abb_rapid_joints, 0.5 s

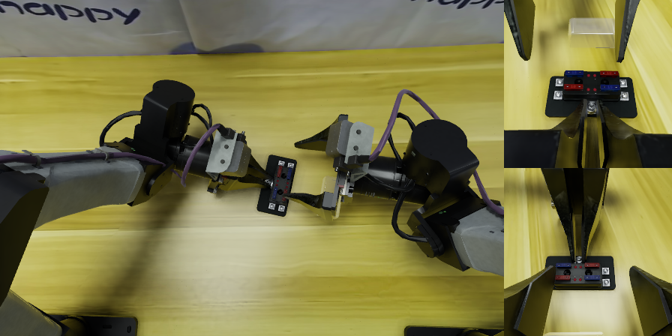R joints 26 98 27 52 -50 -15, 266 -37 65, 19 96 -22, 98 -20 -1, 80. L joints -26 114 44 29 70 39, 258 11 23, -19 -95 -22, -98 20 1, 10. Camera 138 16 605, 23 3 -97, 3 -100 -2
T_ROB_R: MoveAbsJ [26.4,98.4,26.8,51.6,-50.2,-15.1], vmax, fine, tool0;
T_ROB_R: g_MoveTo 79.9;
T_ROB_L: MoveAbsJ [-26.4,114.2,44.0,28.7,70.4,39.2], vmax, fine, tool0;
T_ROB_L: g_MoveTo 10.0;

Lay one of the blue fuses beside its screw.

T_ROB_R: MoveAbsJ [26.6,99.9,26.7,53.4,-50.0,-15.0], vmax, fine, tool0;
T_ROB_R: g_MoveTo 29.7;
T_ROB_L: MoveAbsJ [-26.3,114.8,43.4,27.9,67.9,38.6], vmax, fine, tool0;
T_ROB_L: g_MoveTo 0.0;
